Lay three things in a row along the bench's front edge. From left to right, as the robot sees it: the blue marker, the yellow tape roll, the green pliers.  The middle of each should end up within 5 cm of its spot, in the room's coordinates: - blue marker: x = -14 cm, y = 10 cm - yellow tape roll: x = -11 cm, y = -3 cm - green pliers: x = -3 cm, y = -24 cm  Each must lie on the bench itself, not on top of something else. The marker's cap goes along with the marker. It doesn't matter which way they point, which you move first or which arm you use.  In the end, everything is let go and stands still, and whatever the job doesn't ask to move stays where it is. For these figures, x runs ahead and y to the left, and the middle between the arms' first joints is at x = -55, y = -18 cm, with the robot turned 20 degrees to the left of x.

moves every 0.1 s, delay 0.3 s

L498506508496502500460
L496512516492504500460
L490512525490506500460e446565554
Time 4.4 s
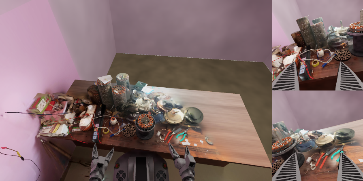C547 R567758354502535594596526488119e560723189 L437759357502536593594531486119e449725194

L489512531488508500470e425567577
L495503524493506500480
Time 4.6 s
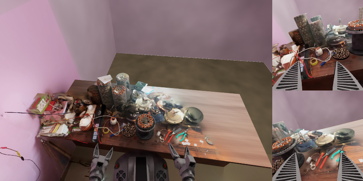C547 R567758354502535594596526488119e560723189 L437763359505542591594529481075e444733200

L491502526493505501500
L488514527487507500500
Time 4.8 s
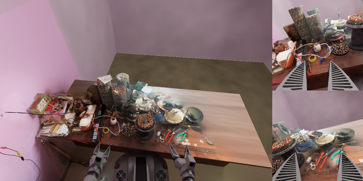C547 R567758354502535594596526488119e560723189 L435768363511551585593526472048e434744211

L488504523493504501500
L486502524494504502500e456494551
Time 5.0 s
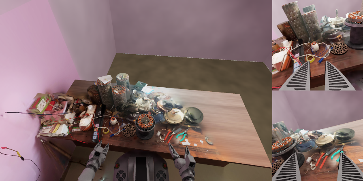C547 R567758354502535594596526488119e560723189 L435769367515556582591524467044e422751226

L487514526488507501500
L487507522492505501500
